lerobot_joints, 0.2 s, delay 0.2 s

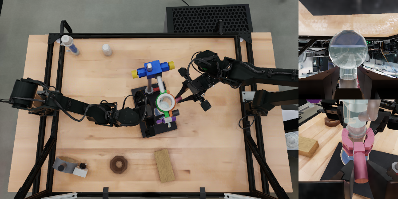R joints -20 74 39 -6 -42 -33, 10 -112 171, -43 74 -51, 85 52 4, 14. L joints -10 110 54 36 -23 -7, -27 -50 135, 24 -91 -34, 97 24 3, 28. Camera -160 -3 949, 21 1 -98, 0 -100 -1
{"right_j1.pos": -19.9, "right_j2.pos": 74.4, "right_j3.pos": 39.1, "right_j4.pos": -6.2, "right_j5.pos": -42.0, "right_j6.pos": -33.2, "right_grip.pos": 17, "left_j1.pos": -9.8, "left_j2.pos": 110.4, "left_j3.pos": 53.5, "left_j4.pos": 35.7, "left_j5.pos": -23.4, "left_j6.pos": -6.5, "left_grip.pos": 35}

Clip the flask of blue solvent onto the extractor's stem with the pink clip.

{"right_j1.pos": -17.6, "right_j2.pos": 76.1, "right_j3.pos": 40.1, "right_j4.pos": -4.2, "right_j5.pos": -40.5, "right_j6.pos": -31.3, "right_grip.pos": 0, "left_j1.pos": -9.9, "left_j2.pos": 110.4, "left_j3.pos": 53.5, "left_j4.pos": 35.8, "left_j5.pos": -23.4, "left_j6.pos": -6.5, "left_grip.pos": 0}
